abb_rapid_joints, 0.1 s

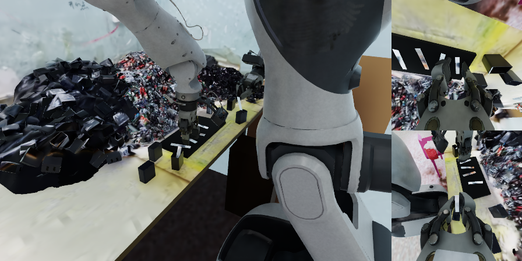R joints 17 -10 -72 -116 -59 -13 -30, 199 -161 119, 16 89 -42, 98 -17 0, 9. L joints -8 -73 44 -107 77 -43 -22, 268 89 41, 1 0 -100, -25 97 0, 23. Camera -111 654 472, 45 -73 -51, -85 -53 0
T_ROB_R: MoveAbsJ [16.9,-10.0,-71.7,-116.2,-59.3,-12.8,-29.9], vmax, fine, tool0;
T_ROB_R: g_MoveTo 8.6;
T_ROB_L: MoveAbsJ [-8.3,-73.5,43.6,-106.9,77.5,-43.0,-21.7], vmax, fine, tool0;
T_ROB_L: g_MoveTo 23.1;

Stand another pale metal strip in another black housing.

T_ROB_R: MoveAbsJ [13.3,-13.5,-71.1,-113.6,-58.0,-9.9,-32.4], vmax, fine, tool0;
T_ROB_R: g_MoveTo 0.0;
T_ROB_L: MoveAbsJ [-8.1,-75.3,45.8,-105.6,77.2,-40.5,-21.0], vmax, fine, tool0;
T_ROB_L: g_MoveTo 24.5;
